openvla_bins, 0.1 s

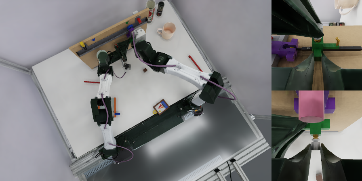R 2 -259 807, -42 -70 58, 88 -48 6, 18. L -43 -284 819, 88 -48 7, -1 12 99, 14. Camera 958, 1 -12 -99

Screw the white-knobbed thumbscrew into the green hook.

127 128 129 136 124 129 0 128 128 129 127 128 127 0
